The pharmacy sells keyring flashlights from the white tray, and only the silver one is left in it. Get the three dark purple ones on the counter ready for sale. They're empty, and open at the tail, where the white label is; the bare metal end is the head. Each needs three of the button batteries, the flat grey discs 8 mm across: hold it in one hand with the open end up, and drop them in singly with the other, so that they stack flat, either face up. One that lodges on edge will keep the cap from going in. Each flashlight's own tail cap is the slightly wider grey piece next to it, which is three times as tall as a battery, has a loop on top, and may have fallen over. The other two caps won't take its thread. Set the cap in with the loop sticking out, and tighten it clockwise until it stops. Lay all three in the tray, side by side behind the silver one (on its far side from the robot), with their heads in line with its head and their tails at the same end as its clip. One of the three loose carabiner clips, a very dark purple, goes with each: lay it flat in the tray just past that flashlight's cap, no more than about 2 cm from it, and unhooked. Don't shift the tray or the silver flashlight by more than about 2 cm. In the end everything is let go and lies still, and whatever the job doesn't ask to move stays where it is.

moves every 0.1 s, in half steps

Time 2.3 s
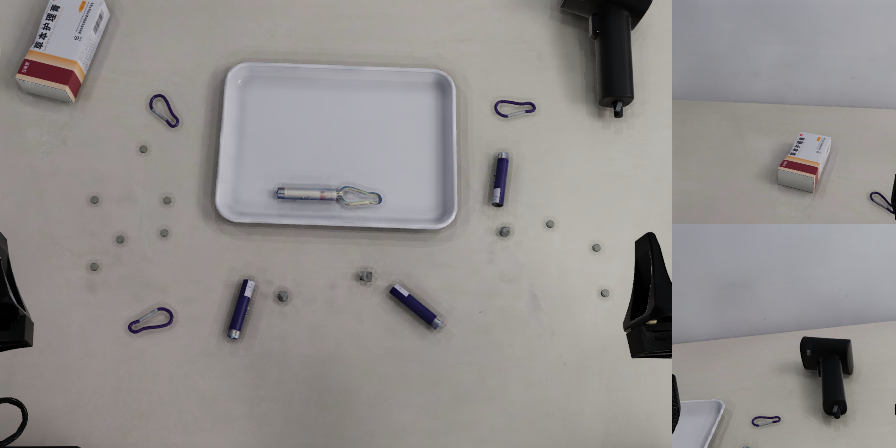C570 R576653301492506599598516507100 L422655302491510599600500509100

R488512508482494497500
R478524515467488494500
R459538523443478486490 L507498510487506504489
R444544528431470480490 L514498519473510508489
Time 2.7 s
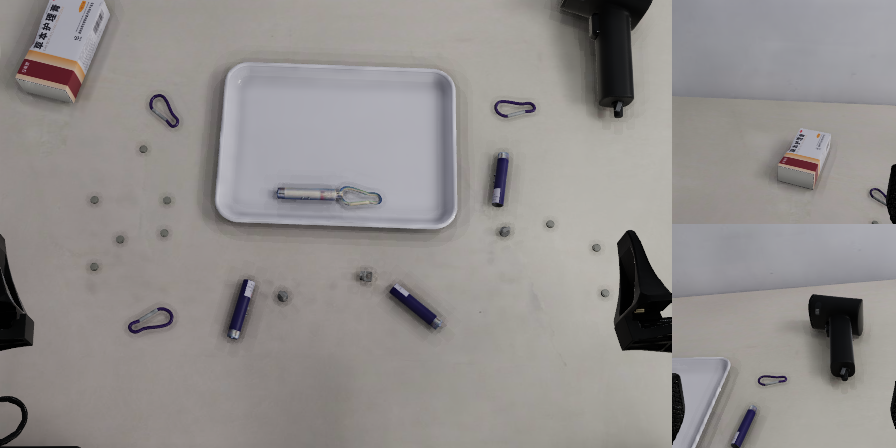C570 R572658304485528595598514511093 L422655302491513599600501509093

R433550527425464475487 L520538523452514513485
R427554527424462471492 L520580523437516513490
R421560523425458467488 L523606520425520515483
R420560519426458465492 L526608517421522516488
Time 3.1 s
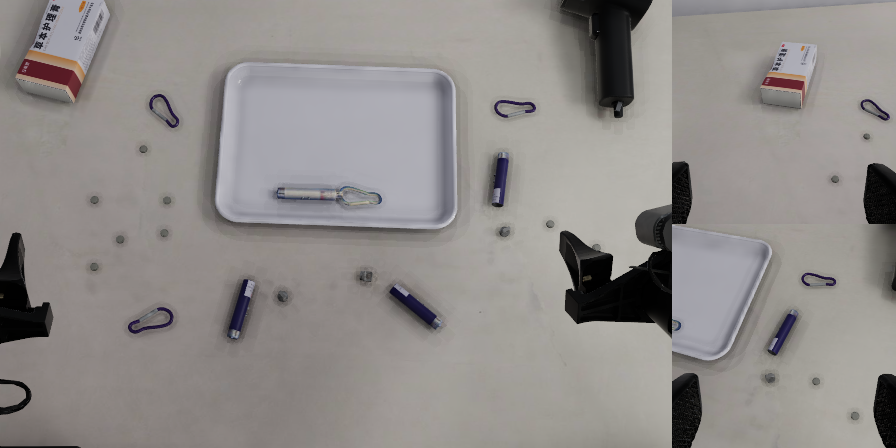C570 R560667308474568569596508528078 L426668305498547588600509498073

R414564512429454460487 L529596518421528516481
R406566508430450457491 L531590520421530516487
R395570499433448454486 L536590522423534514479
R391572492436444451490 L539592523422532512485
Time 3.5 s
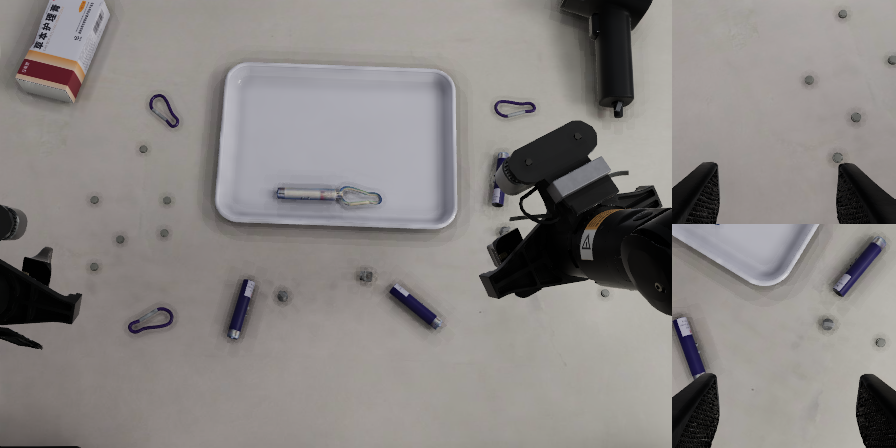C570 R544679309480594528586503551061 L430683308504581558596512476047

R387572481441442447486 L541598523424536511478
R387572475448440447490 L544600520428538510485
R407560472460450454490 L540586515441534506484
R428548472472460463494 L535570510453528502491
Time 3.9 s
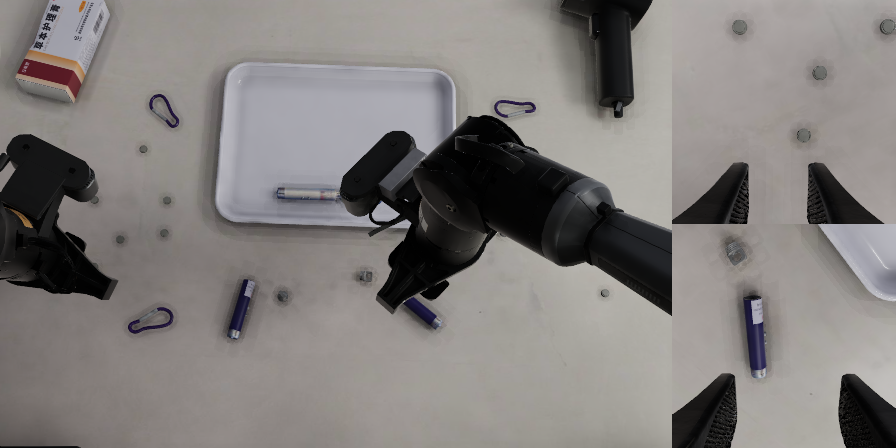C570 R526689307500600499569501572047 L435697311506597524590505456026

R463526482484476476500 L522540504473518500495
R486510490492488488500 L515518500485508500500
R501500497498494494500 L509506495494504500500
R504498501 L507504496
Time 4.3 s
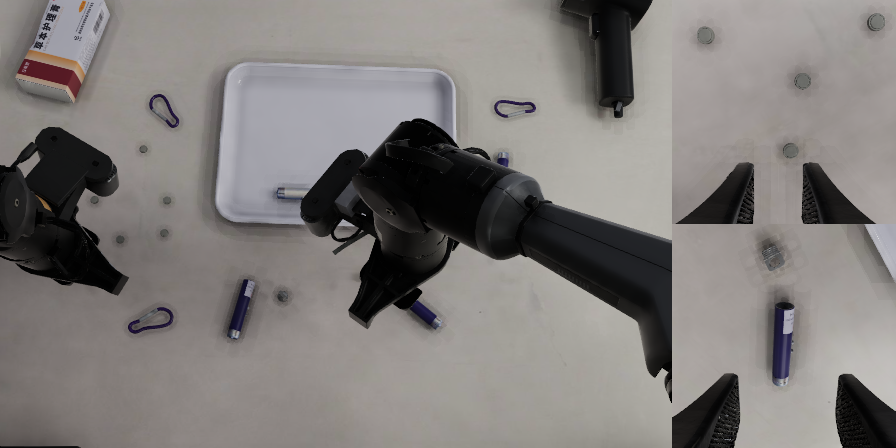C570 R521692304509599493562500578044 L438702312507599514586501449021

R505498503 L503504497
R504500501 L503502497
R503500501 L503502497
hold
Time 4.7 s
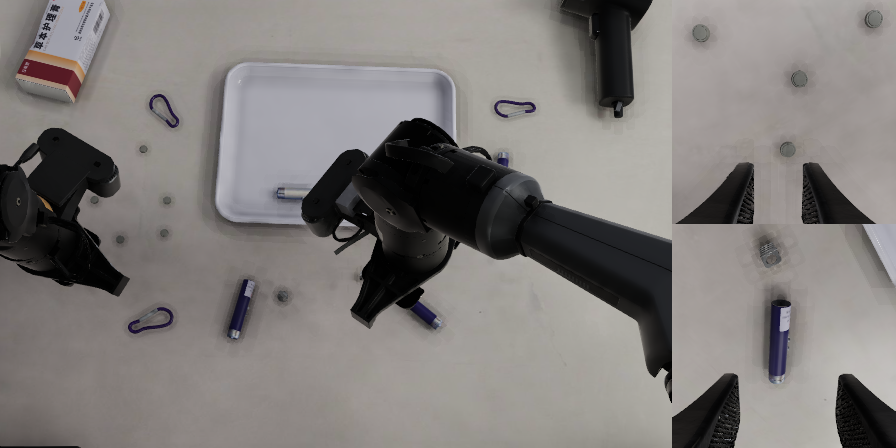C570 R522692304510599493561499579044 L438702312507599513586500448021

hold
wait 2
R506518494497502497500
R513536488494504495500
R517554482494506494492
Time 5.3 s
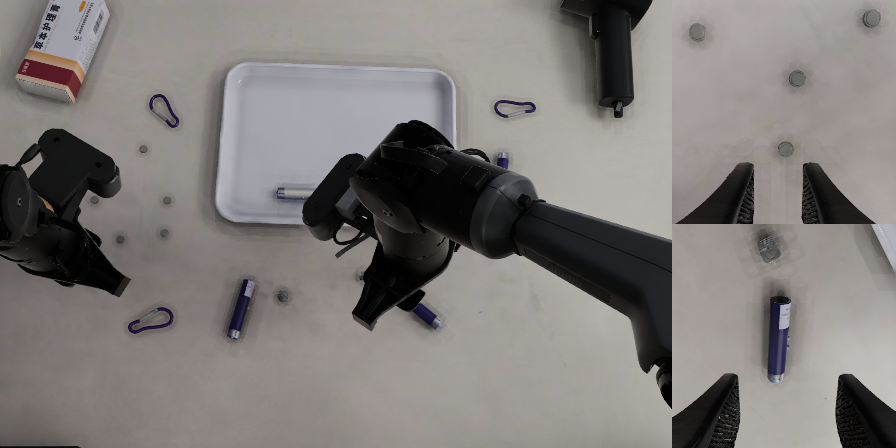C570 R522694304511599492561499579044 L438702312508599512586500448021

R522566476494506494492
R519568475494508494491 L504518501
R519568475494508495495 L507538502
R517560480496508495495 L508544500
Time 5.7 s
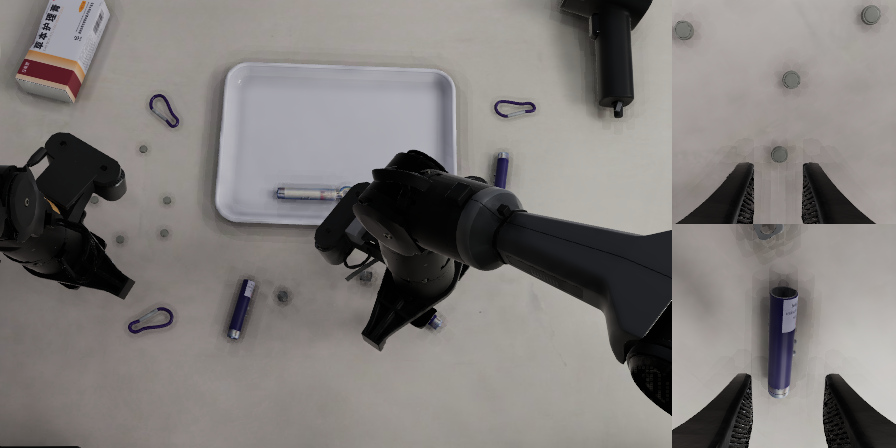C570 R526705300516598487562500578032 L439706311508599510586499448021

R514552483497508497500 L505544503
R507540489497506499500 L503534501
R504532492 L500528500
R502520493 L499516498
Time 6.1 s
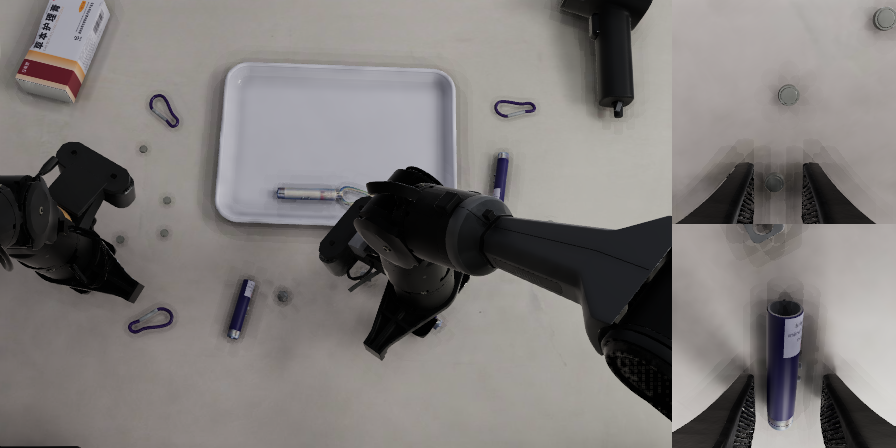C570 R527710299517598486563500577030 L440711312508599511586499449021

R502512493 L499510498
R504510492 L499506498
R504510492 L497504499
R504510492 L497504497
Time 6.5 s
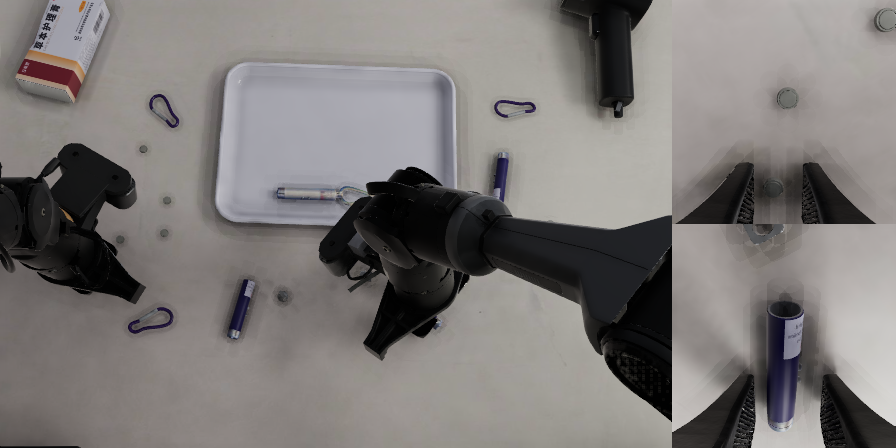C570 R527710299517598486563500577030 L440711312508599511586499449021

R504510492 L497504497
R504510492
R504510492
R504510492
R504510492
R504508492
R504510492
R504510492
R504508492500504500495
R505510494500504500495
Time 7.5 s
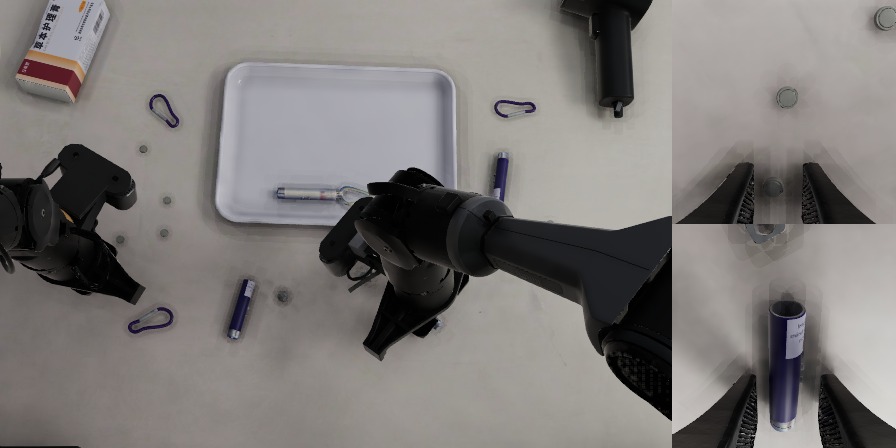C570 R527710299516598486564500577027 L440711312508599511586499449021

R505510494500502500491
R507508496499502498491
R507508496499502498492
R508508498
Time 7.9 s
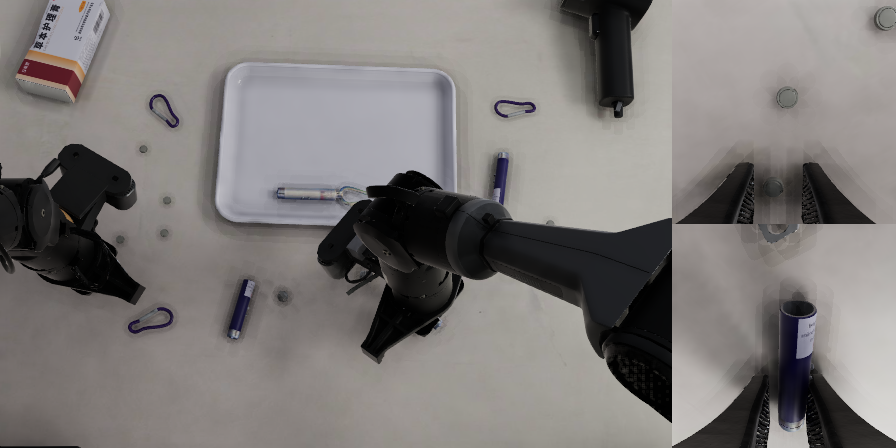C570 R527710298516598486564500577017 L440711312508599511586499449021

R508508498
R508508500
R508508500
R508508500
R508508500499500498495 L497502499502500499495
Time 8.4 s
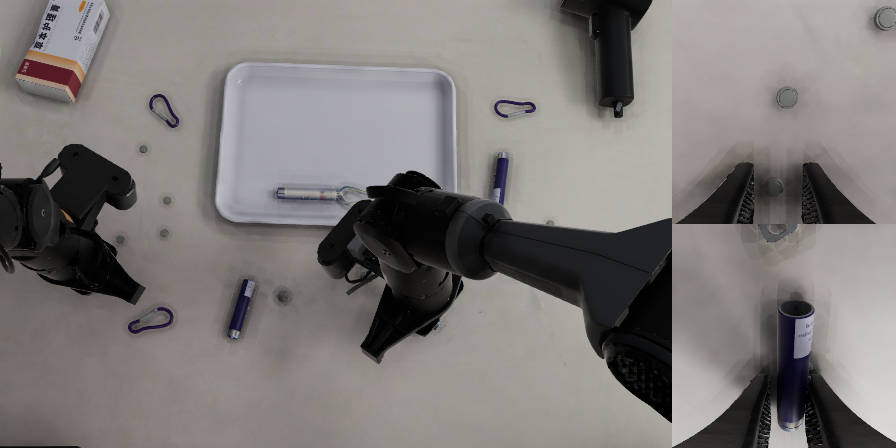C570 R526710298516598486564500577015 L440711312508599511586499448020

R508508500499500498495 L497502499502500499495
R508508500499500498493 L499502496500498500491
R508508500499500498494 L497502497500498500492
R508508500499500498495 L497502497500498500493
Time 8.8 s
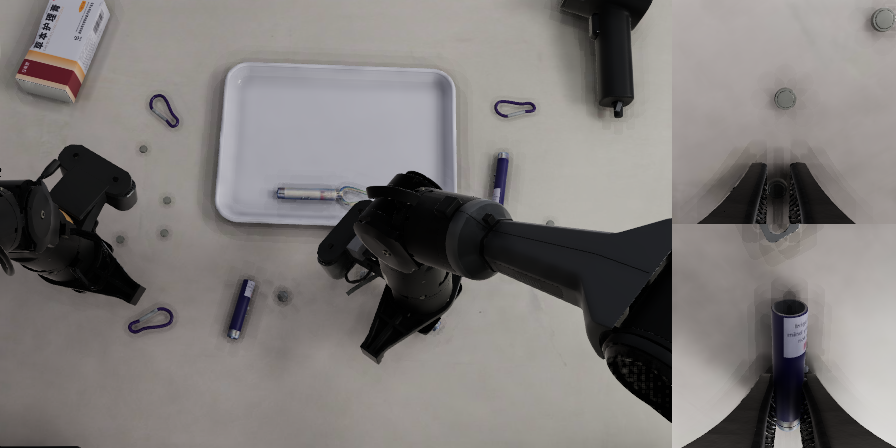C570 R526710298516598486564500577012 L440711312508599512586499448009

R508508500499500498495 L497502499500500500495
R508508500499500498506 L497502499500500500495
R508508500 L497502499501500502495
R508508500 L497502499501500502495
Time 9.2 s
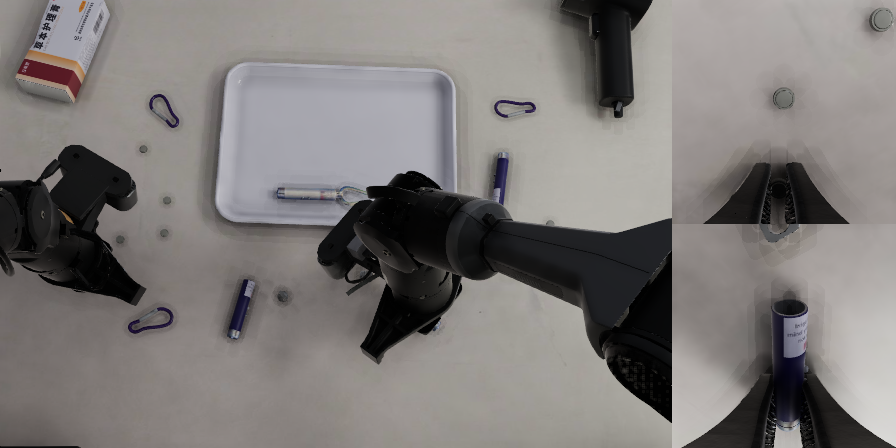C570 R526710298516598486564500577012 L440711312508599512586499448007

R508508500 L496502499500500500506
R508508500 L496502499
R508480500 L496502499
R508452500
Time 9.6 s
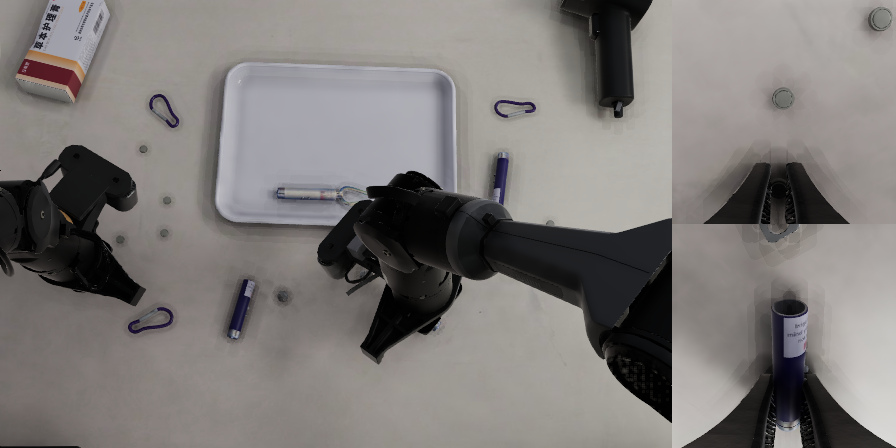C570 R527710298516598486564500576012 L440711312509599512585499448007

R495424510509500510500
R480398523520502523500
R456406545537502545500
R444426555550502560500
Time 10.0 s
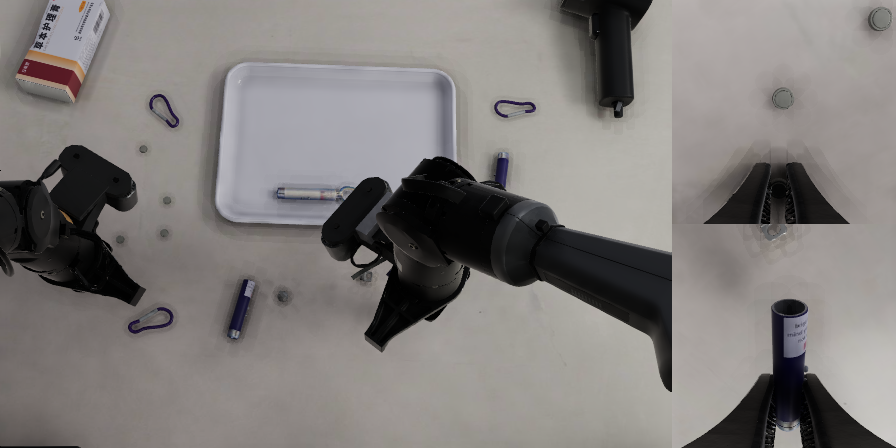C570 R524698301503600497565500576012 L440711312509599512585499448007

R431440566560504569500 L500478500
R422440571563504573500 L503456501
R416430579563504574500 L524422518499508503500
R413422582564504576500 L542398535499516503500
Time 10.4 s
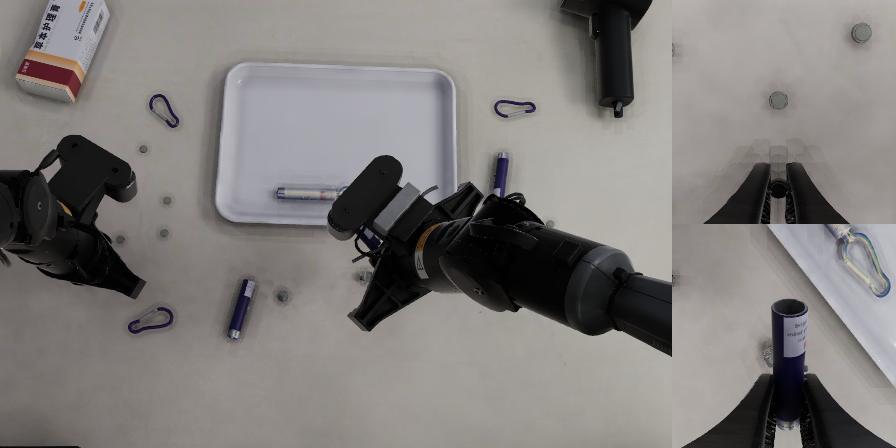C570 R513693311468590528566501575011 L442705313509599512585499447007

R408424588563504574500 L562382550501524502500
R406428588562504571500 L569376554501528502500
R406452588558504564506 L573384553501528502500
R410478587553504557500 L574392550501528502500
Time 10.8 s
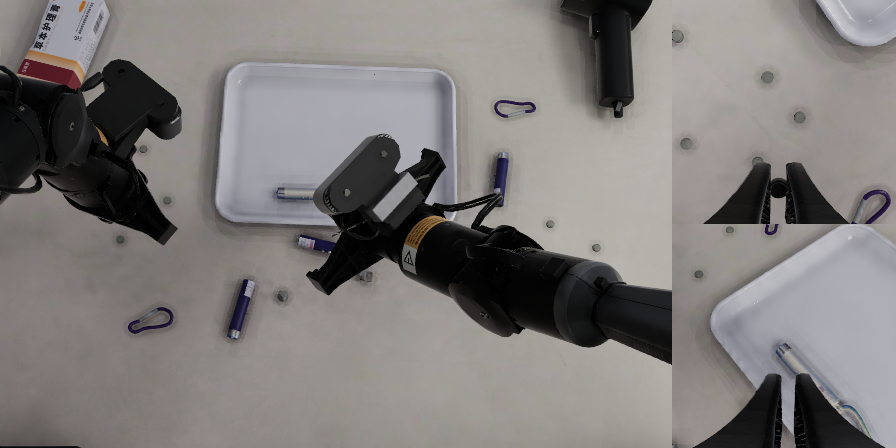C570 R499687325440561553567502574005 L454687323511599512576499434007

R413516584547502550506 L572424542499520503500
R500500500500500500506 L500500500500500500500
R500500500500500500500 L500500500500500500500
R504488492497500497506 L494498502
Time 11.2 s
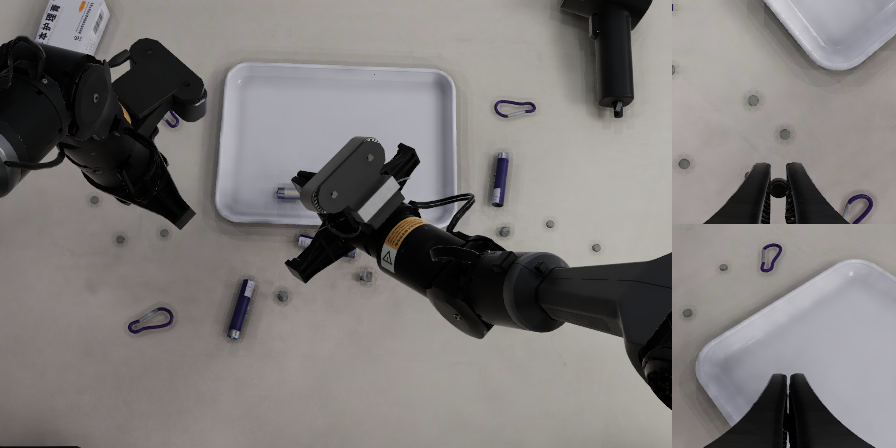C570 R494691329437552557568502574001 L458684325511599510573498431007

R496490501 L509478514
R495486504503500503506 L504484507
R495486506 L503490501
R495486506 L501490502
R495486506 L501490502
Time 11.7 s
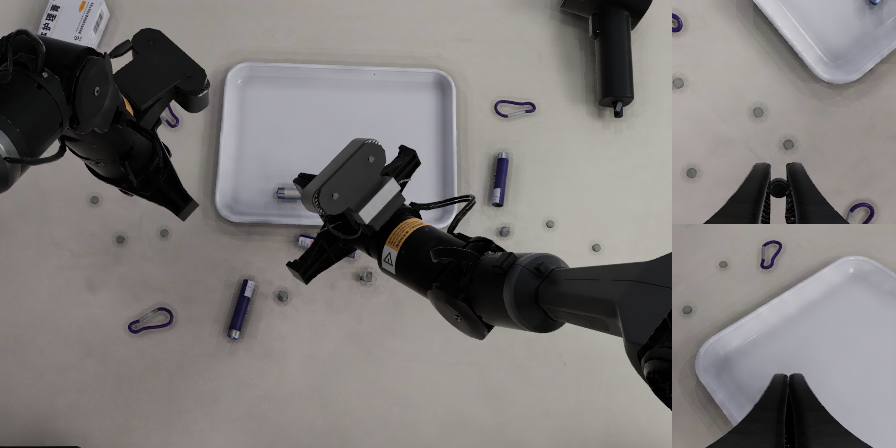C570 R494692329437552557568502574000 L459683327512599511573499431007

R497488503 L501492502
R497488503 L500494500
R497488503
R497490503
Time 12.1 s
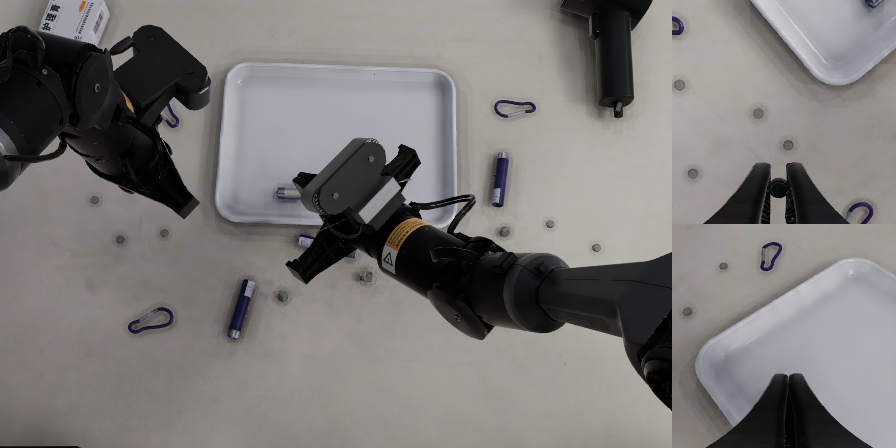C570 R494691329436552557568502574000 L459682327512599511572499431007

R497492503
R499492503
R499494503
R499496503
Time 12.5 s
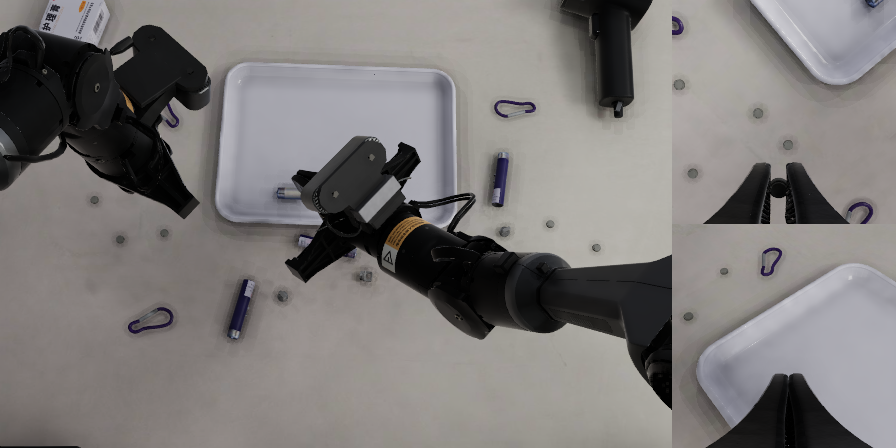C570 R494690329436551558568502574000 L459682327512599511572499431007

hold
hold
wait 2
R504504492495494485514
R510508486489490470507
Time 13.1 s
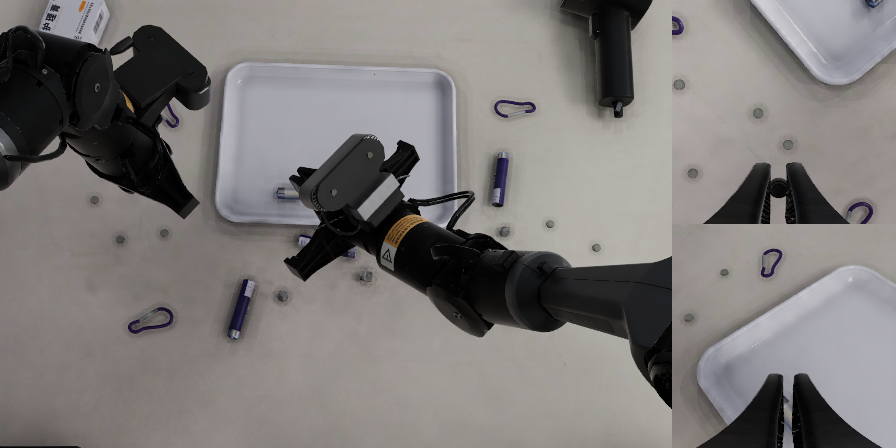C570 R494690329437553557567501574007 L459682327512599511572499431007

R516516478481482452506
R522522470477476440500
R529526466473472433510
R533528466472472429507
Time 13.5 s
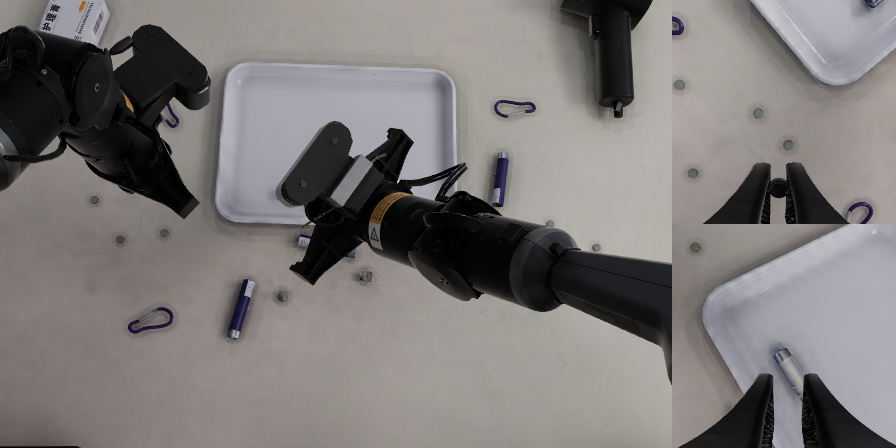C570 R496691326450576542556491582015 L459682327512599511572499431007

R532526463467468429510
R534526462463470428507
R537532459459468423511
R539536456456466421507
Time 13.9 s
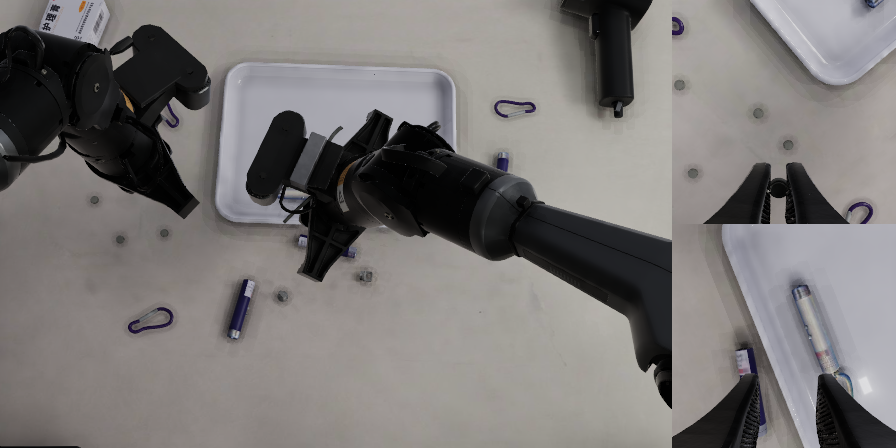C570 R499692322476595521539490592028 L459682327512599511572499431007

R540532460459470429508
R537528465464474438505
R530520474477484459500
R521516481486492475500
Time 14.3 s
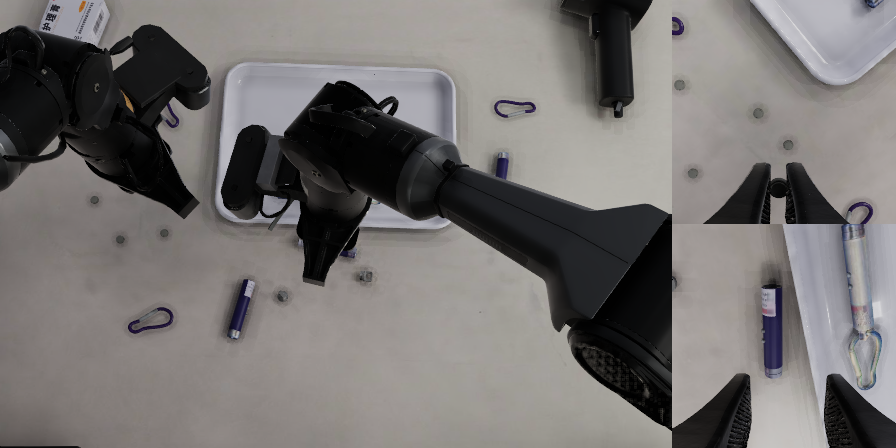C570 R503694319501600503525497597034 L459682327512599511572499431007

R515514487492496488500
R512512490495498491500
R510512493496498493500
R510512493496498493500
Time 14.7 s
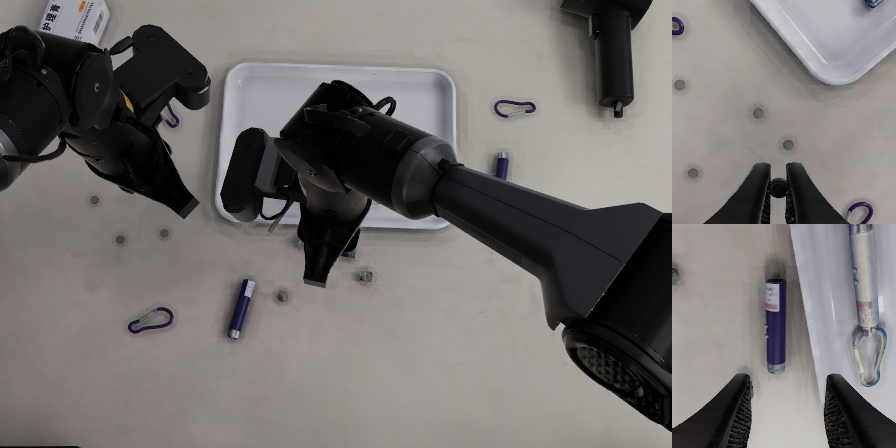C570 R503695318503600502525497597034 L459682327512599511572499431007

R508510493496498493500
R507506496
R503502497
hold
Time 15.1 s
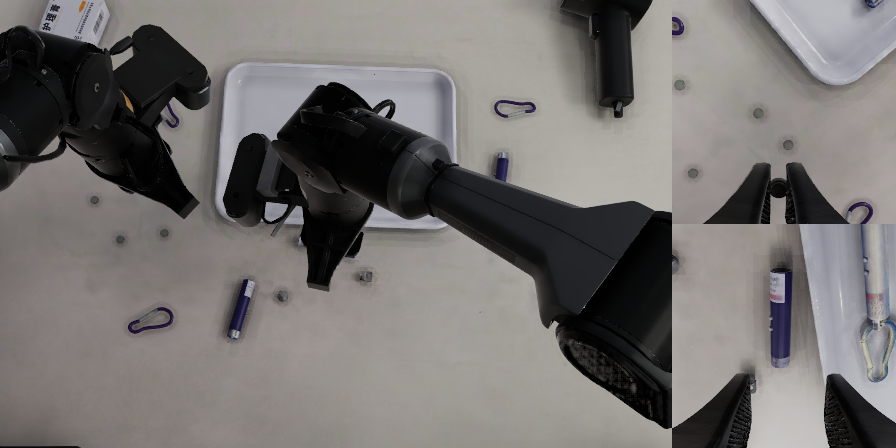C570 R504696318506600500524498597034 L459682327512599511572499431007

hold
hold
R502516499503500495496
R503532497503502489500
R505550494503504482492
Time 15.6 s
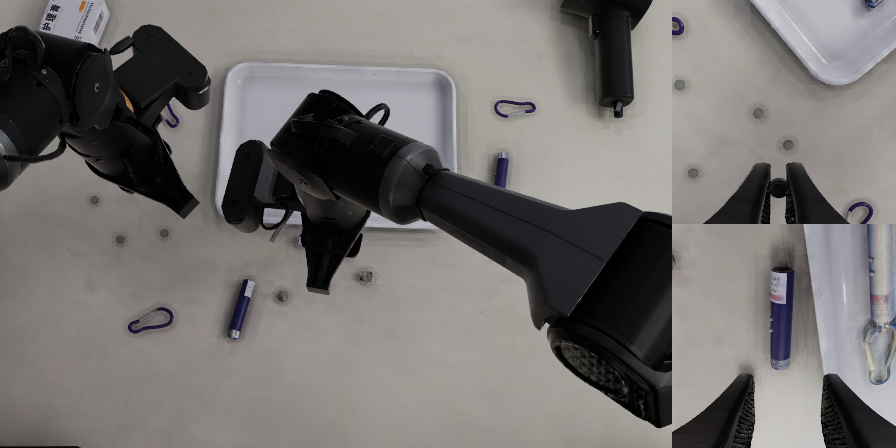C570 R505698317510600501522497597029 L459682327512599511572499431007

R506558494502506480494
R503554497502506485495
R502546499503504489500
R501536502503504495500
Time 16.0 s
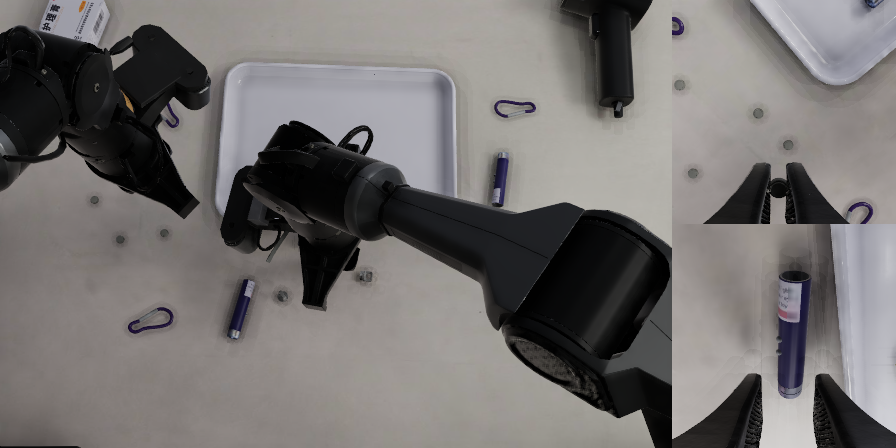C570 R506707316520598501523495597024 L459682327512599511572499431007

R497530503
R495524504
R497524503
R498518501
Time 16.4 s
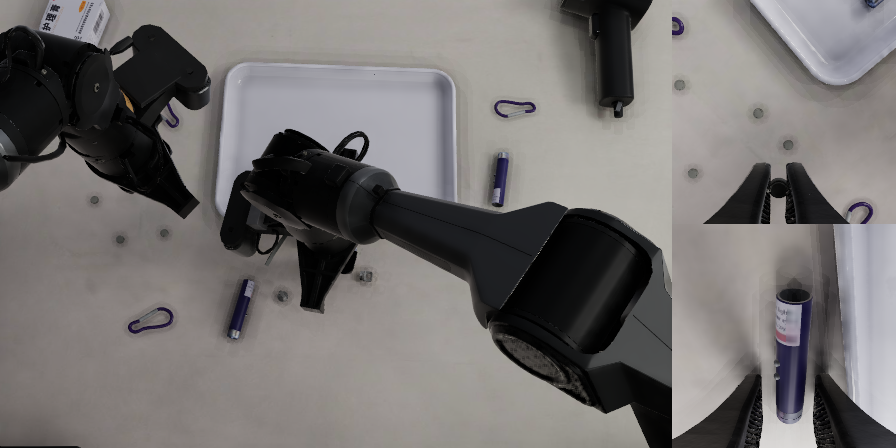C570 R505710316520598501523494597024 L459682327512599511572499431007

R502512499
R502510499
R502510499
R502510499
R502510499
R502510499
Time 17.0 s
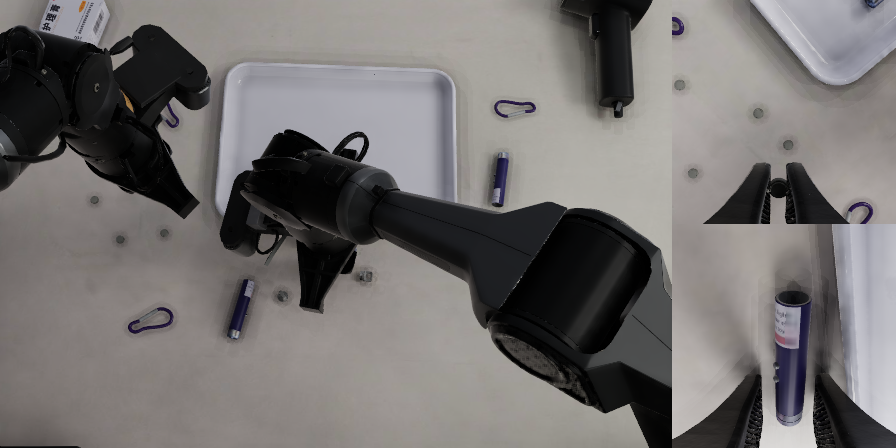C570 R505710316520598502524494597024 L459682327512599511572499431007

R502508499
R502508499
R502508499
R502508499
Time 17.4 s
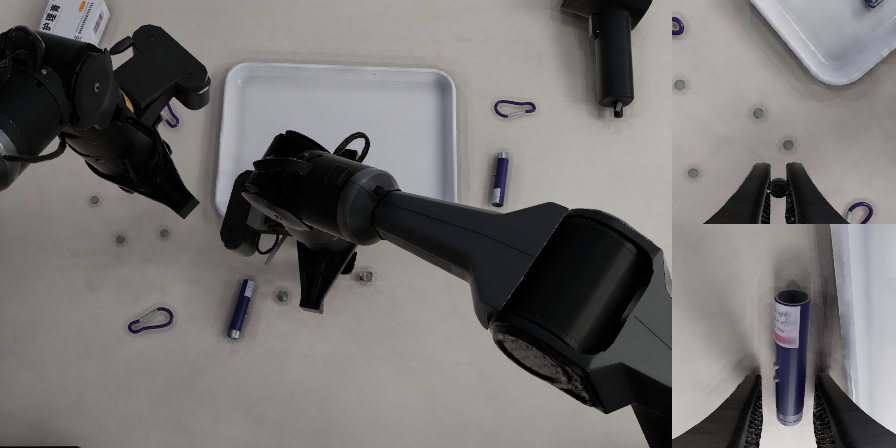C570 R505710316519598502525493597024 L459682327512599511572499431007

R502508499
R502508499
R502508499
R502508499
R502508499
R502508499500500500495
R502508499500500500495
R502508499500500500491
R501508502500500500491
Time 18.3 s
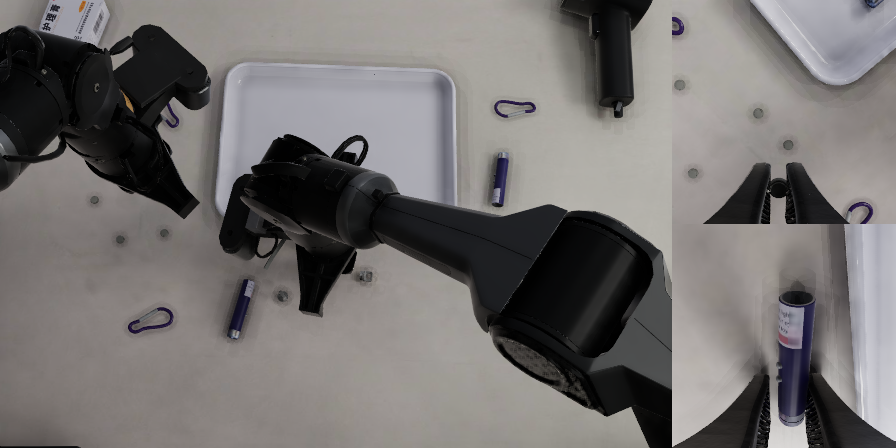C570 R505710315519598502524493597015 L459682327512599511572499431007

R501508502500500500492
R503508503500500500494
R503506503500500500495
R503506503498500501495
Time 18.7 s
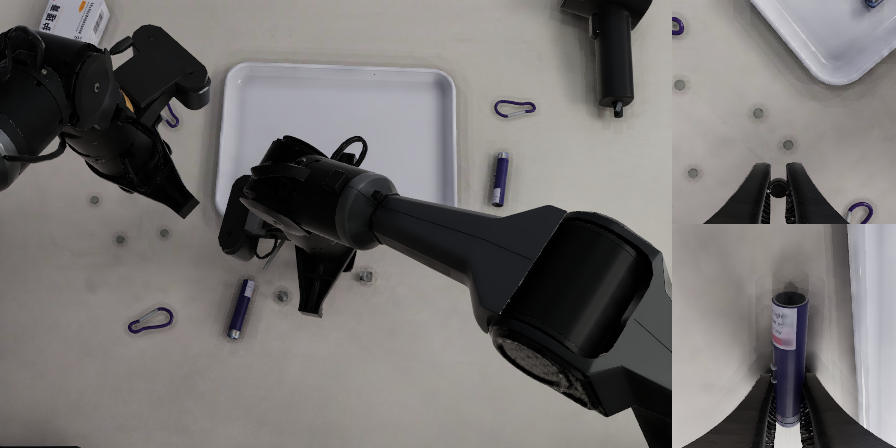C570 R505710315519598502524493597011 L459682327512599511572499431007

R503506503498500501495
R503506503500500500506
R503506503
R503480503
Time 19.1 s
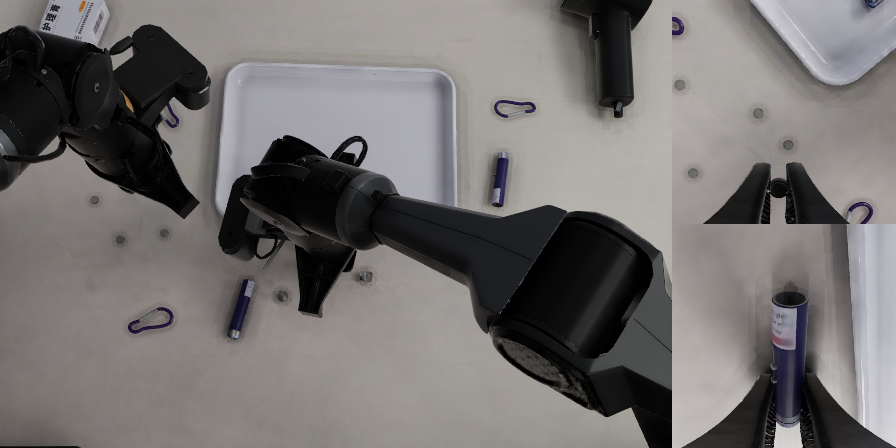C570 R505710315519598502524493597012 L459682327512599511572499431007

R503454503
R490430509506502513500 L475494493500496500500
R477406520512504526500 L450490488498494501500
R459412530524508549500 L456492487
R449434531531512566500 L471502488
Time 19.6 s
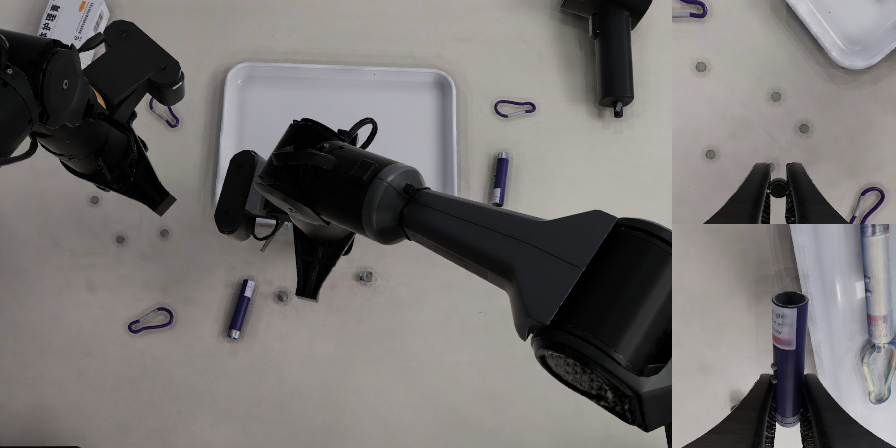C570 R503701318510599508525490596012 L454680326512598513574500433007

R438450536535514577500 L472500492495494504500
R428450539536516583500 L461494496495490504500
R424440545537518585500 L490496509495490504500
R423430547539518584500 L529500525496494501500
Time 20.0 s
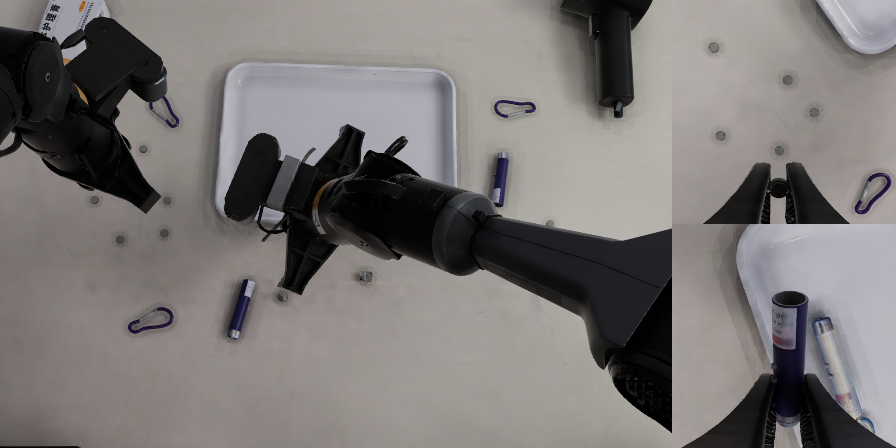C570 R492698324466589530540485591012 L451678327510599511576500435007

R423426547537518585500 L536502522
R423426547535516585500 L523510512
R425438547533514580500 L505512503
R427454548532514576500 L502512499
